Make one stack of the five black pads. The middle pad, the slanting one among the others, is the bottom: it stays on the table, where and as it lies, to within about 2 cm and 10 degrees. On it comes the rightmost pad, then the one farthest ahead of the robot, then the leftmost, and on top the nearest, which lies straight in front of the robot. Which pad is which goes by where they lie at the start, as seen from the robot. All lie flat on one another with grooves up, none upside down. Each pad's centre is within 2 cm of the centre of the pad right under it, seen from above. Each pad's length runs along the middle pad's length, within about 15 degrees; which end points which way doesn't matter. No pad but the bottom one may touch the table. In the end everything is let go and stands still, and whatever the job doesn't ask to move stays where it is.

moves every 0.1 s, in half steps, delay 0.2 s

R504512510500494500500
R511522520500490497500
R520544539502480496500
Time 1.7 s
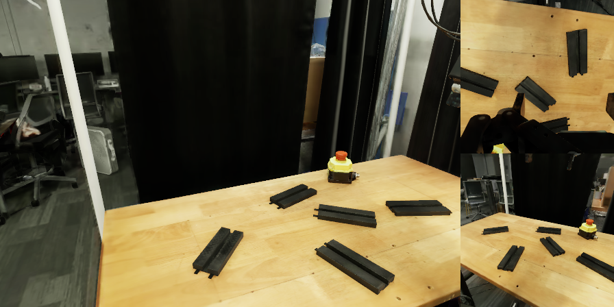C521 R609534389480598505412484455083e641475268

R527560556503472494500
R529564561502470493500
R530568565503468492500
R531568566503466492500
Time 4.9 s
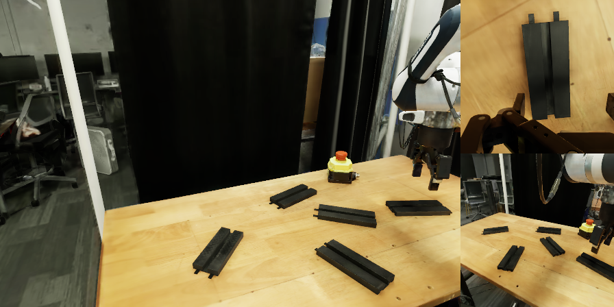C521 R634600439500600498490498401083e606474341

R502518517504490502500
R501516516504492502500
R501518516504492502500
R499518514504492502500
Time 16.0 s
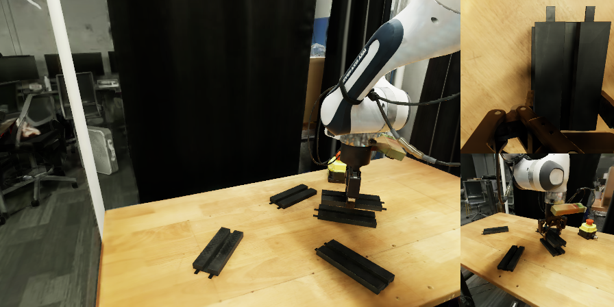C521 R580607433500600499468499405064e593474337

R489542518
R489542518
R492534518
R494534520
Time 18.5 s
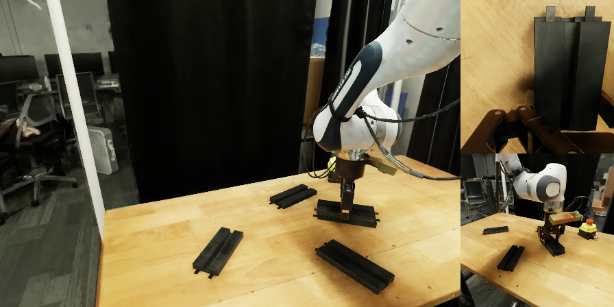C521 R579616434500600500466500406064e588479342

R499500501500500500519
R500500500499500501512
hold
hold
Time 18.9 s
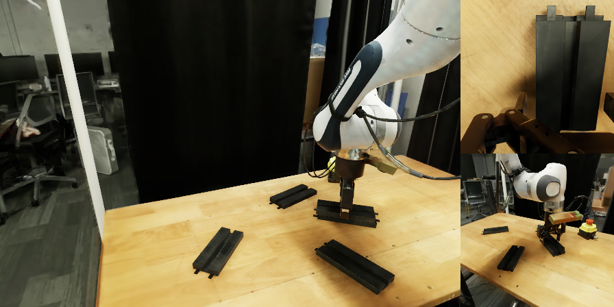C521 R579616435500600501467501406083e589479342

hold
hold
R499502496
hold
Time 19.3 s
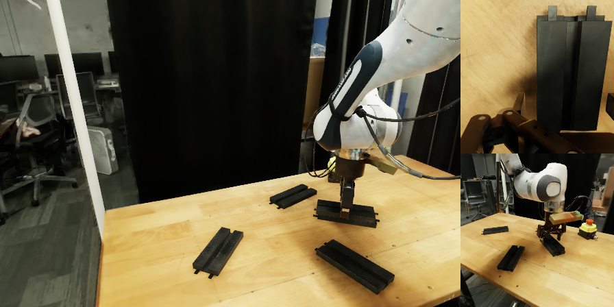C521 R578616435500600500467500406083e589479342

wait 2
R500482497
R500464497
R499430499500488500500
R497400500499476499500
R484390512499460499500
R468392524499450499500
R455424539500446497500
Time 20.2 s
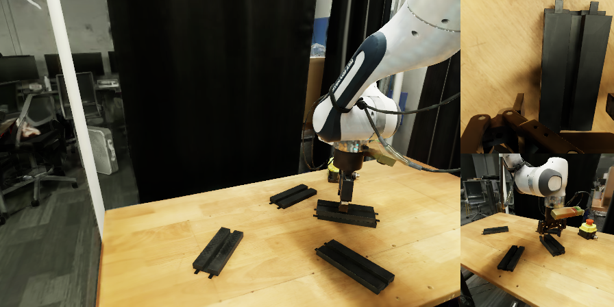C521 R577608437499600500475500403083e591477340

R447456552502446496500
R460484542500458494500
R461500552500458492500
R459508559499456490500
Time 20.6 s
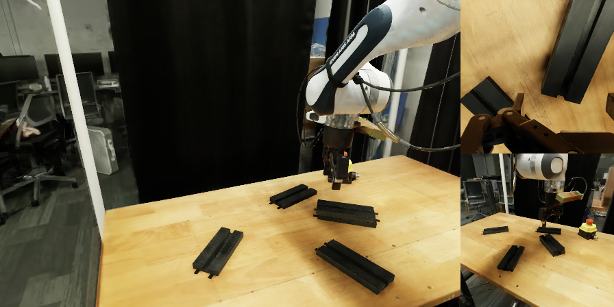C521 R567597444496600501501501400083e592476340

R465508554498464491500
R458508561499462493500
R452506566499458493500
R460504556499464493500
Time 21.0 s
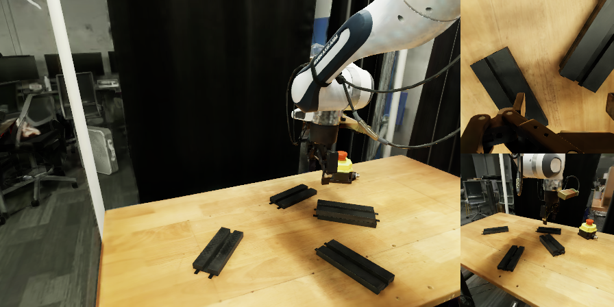C521 R561597450497600501518501402083e589480344

R461510555499464493500
R465514551500466494500
R468516548500468494500
R477514540500476494500
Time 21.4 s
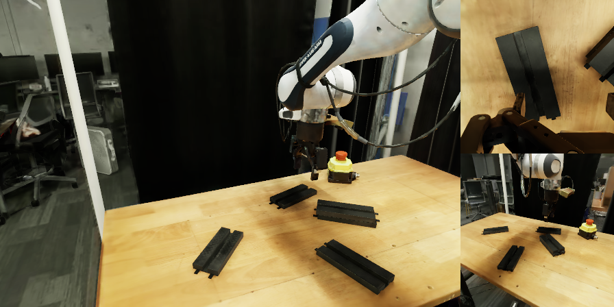C521 R553598458497600500539501408083e585487350

R485518531499480493500
R491522522499482493500
R494522517499484493500
R497522514500486494500
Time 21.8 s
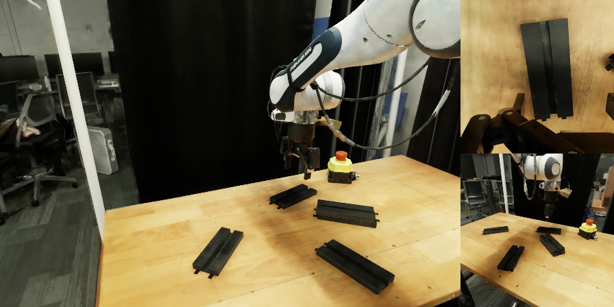C521 R549600462497600500549502413083e583491355

R498520513500486494500
R501512510500490494500
R504512507500490494500
R505514506500490494500
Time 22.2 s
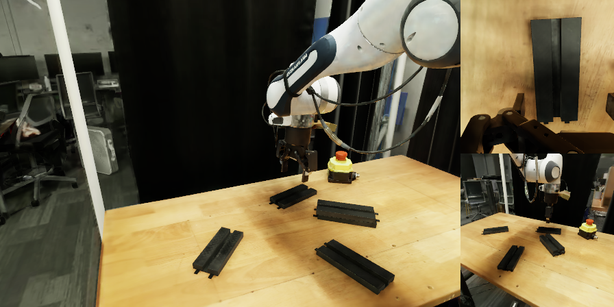C521 R548603464497600500554501416083e582494357

R506514503500492494500
R506512503500494494500
R506508503500496494500
R504504504503498494500
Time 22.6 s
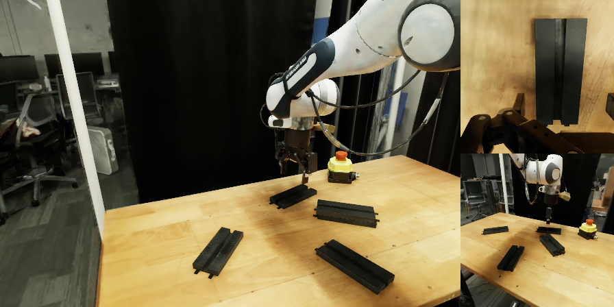C521 R548605464497600499557501418083e582495357

R504502504503498494500
R504502504503498494500
R504502504503498494500
R504500504503498494500
R504500504503498494500
R506502503
R506502503
R507502505
R507502505
R507502505
R505516506
R505532506
R503550506
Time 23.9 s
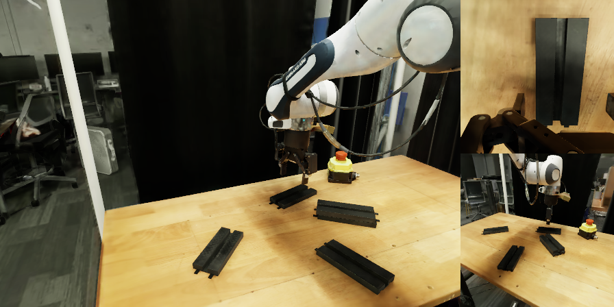C521 R548605464498600499558501419083e582496358

R503562506
R503562506
R503556506
R503544506
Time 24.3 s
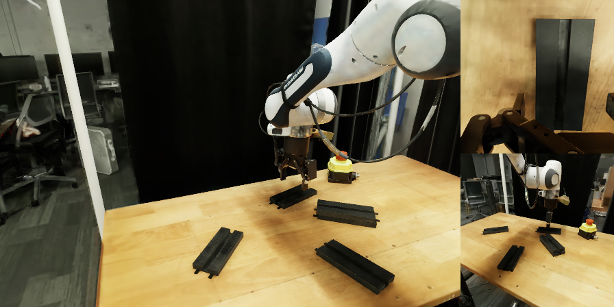C521 R548613464499600499558500419083e581498360

R501534507
R500524506
R500516506
R500510506501502499460
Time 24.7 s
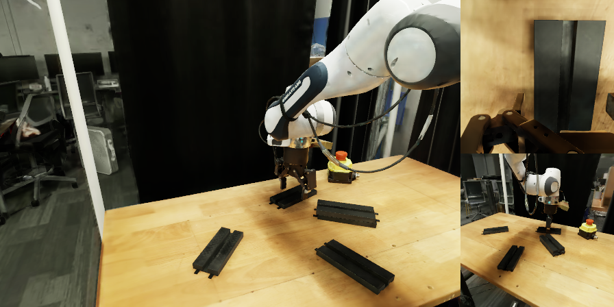C521 R548619464500600499558500419083e580501361

R498504504501502499460
R498502504500502500460
R498502504500502500460
R498502504500502500460
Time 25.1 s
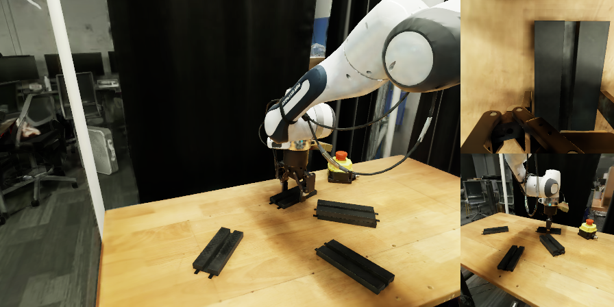C521 R548620464500600500558500419064e580502362

R500502503500502500460
R499502501500502500460
hold
hold
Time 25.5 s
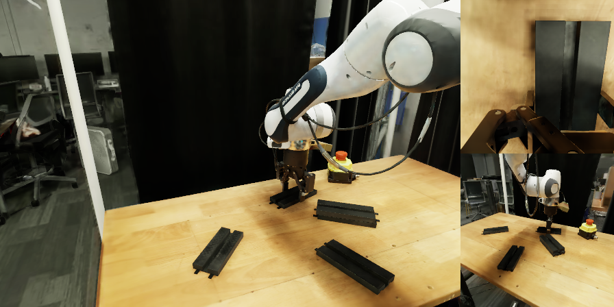C521 R548620465499600500558500419064e580502362

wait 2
R499484501
R500468500
R503436500
R504410496
R509406492
R512414486
R515440484
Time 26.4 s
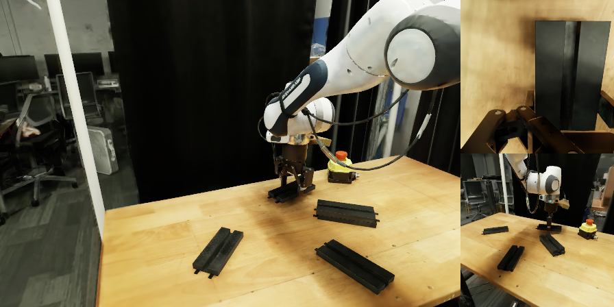C521 R547613467498600501559502419064e581500361

R516466482497502494490
R516482482497502494490
R515490484497502494490
R515490484497504494490
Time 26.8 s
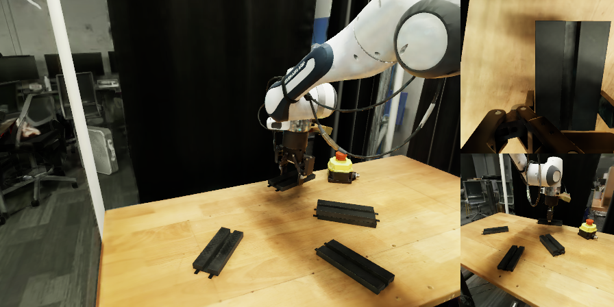C521 R547607467497600501559502419064e583497360

R515490484497504494490
R513490485499504496490
R513490485499502496490
R513490485499502496490
R513490485499502496490
R513490485499502496490
R513490485499502496490
R513490485
R511490485
R506490489
R503492492
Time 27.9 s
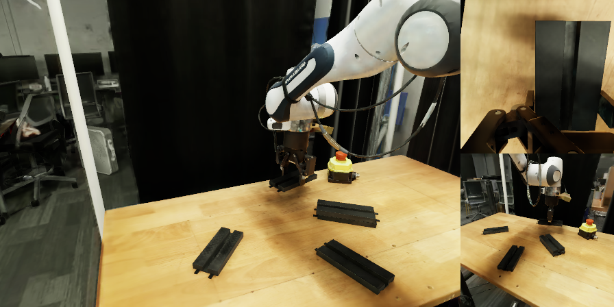C521 R548606466499600500559501419064e583497359

R500496494
R499498496
hold
hold
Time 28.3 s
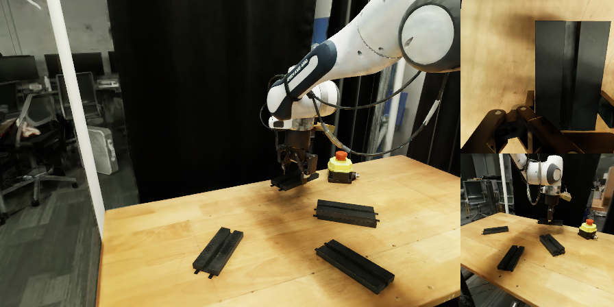C521 R549605465499600500558500419064e583495359

hold
hold
hold
hold
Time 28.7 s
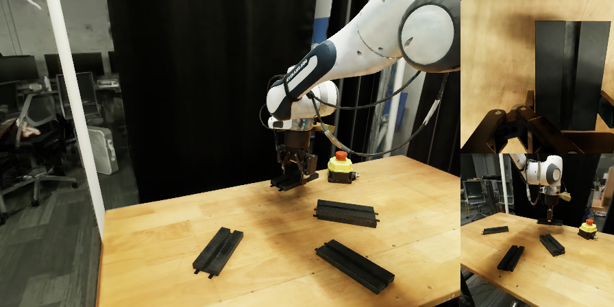C521 R549605465499600500558500419064e583495358

R513496488500512500490
R525492477500524500490
R540486461500538500490
R549482450501546501490
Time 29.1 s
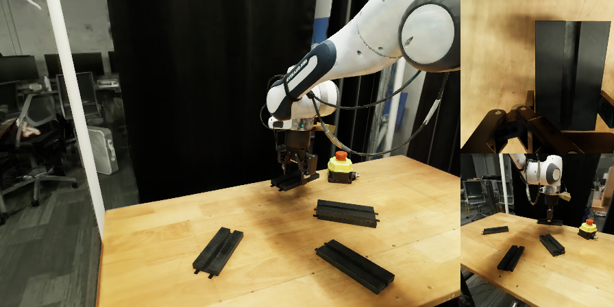C521 R550605464500600499556500417064e583494358

R553482443504552502490
R555482436504554502490
R555488433506556503490
R555490433506556503490
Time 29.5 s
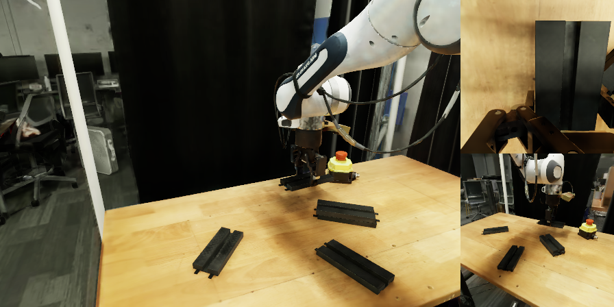C521 R559603457502600498532498405064e586488352

R555492436506556503490
R555494436506556503490
R555496439506556503490
R555498441506556503490
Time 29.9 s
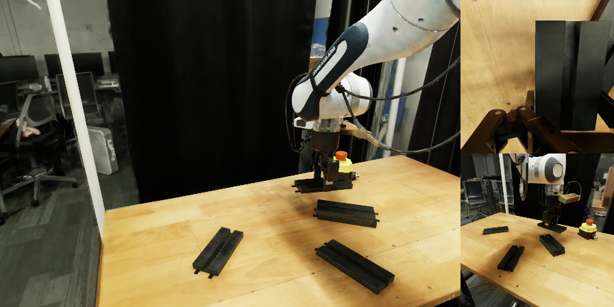C521 R567603448502600498507498400064e589481346

R537496460507540502490
R531504469507534502490
R524512478507530502490
R523516484507530502490
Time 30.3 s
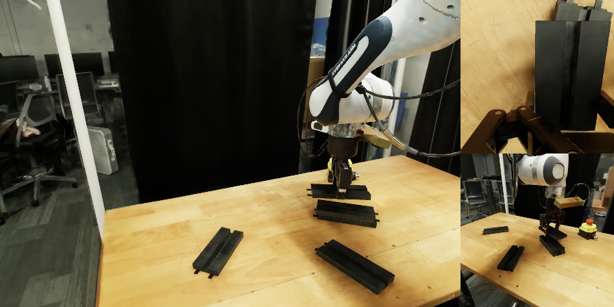C521 R576604437501600497479497402064e593476340

R516512494507520502490
R508512503507512502490
R501512510508506503490
R498512515508504503490
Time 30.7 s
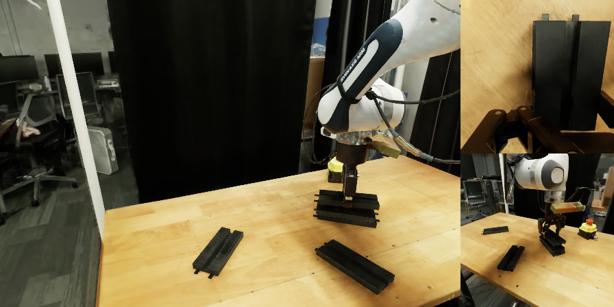C521 R579607433501600497469497405064e595475338

R496514517508502503490
R495514518506502503490
R492512521506502503490
R489514524507502505490
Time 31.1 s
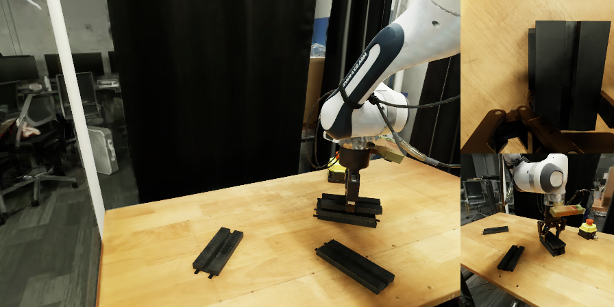C521 R581609432502600497468498405064e595475338

R489518526507502505490
R489518526507502505490
R489516526507502505490
R490510528507502505490
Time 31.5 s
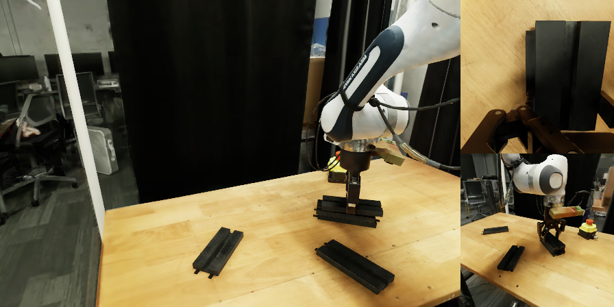C521 R581611431502600497467498406064e594475339

R490508528507502505490
R490506528507502505490
R490504528507502505490
R490504528506502503490
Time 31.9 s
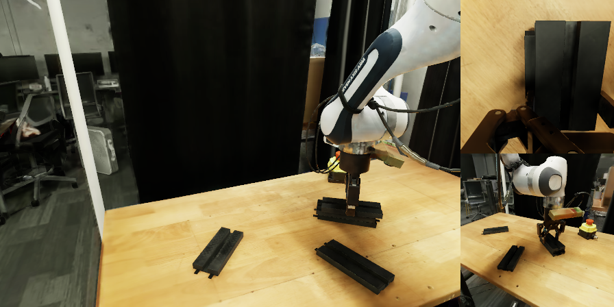C521 R581612431502600498467499406064e594475339

R490504528506502503490
R490504528506502503490
R490504528506502503490
R490504528506502503490
R491504525504500504490
R492504521
R498504515
R500502511
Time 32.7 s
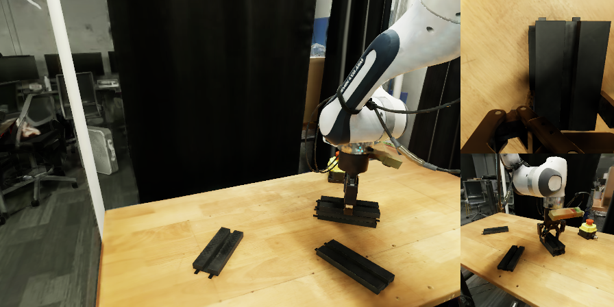C521 R580612433501600500466500406064e593476340

R501500510
R500498508
R500498508
R500500508
R501500507
R501500507
R501500507
R501500507
R501500507
R501500507
R501500507
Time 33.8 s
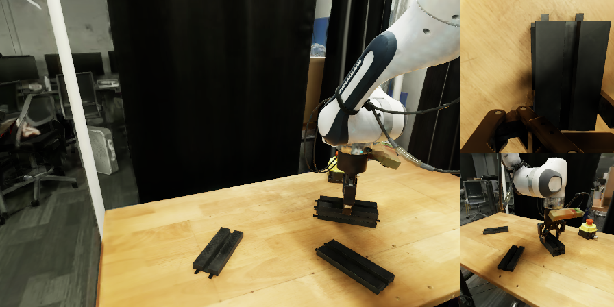C521 R580612434500600500466500406064e593476340

R501500504
R499500501
hold
hold
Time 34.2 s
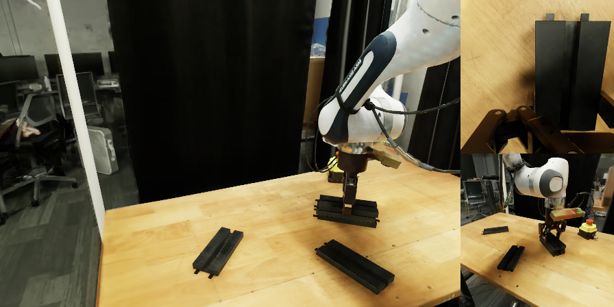C521 R580612434500600500467500406064e593476341

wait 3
R500498500500500500520
R500498500500500500520
R500500500500500500520
R500500497500500500513
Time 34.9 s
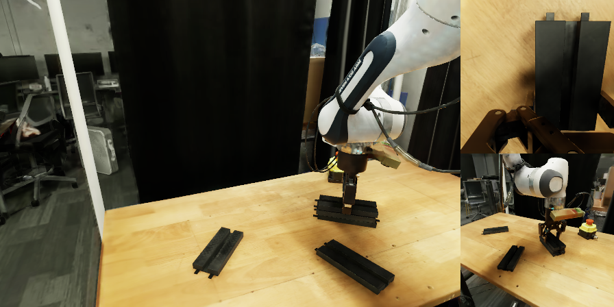C521 R580612435500600500467500406071e593477341

hold
hold
hold
hold
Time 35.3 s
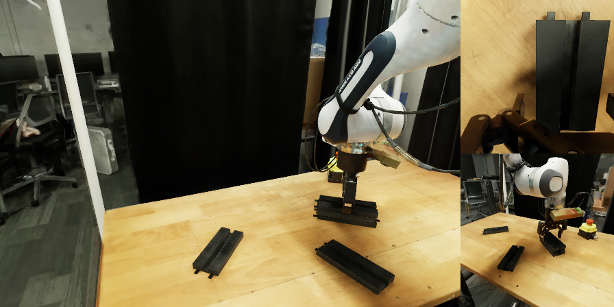C521 R580612435500600500467500406083e593476340

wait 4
R500482497
R500464497
R483432491500488500500
R469400485499476499500
R446406471499466499500
R432424462499460499500
R435452459499462496500
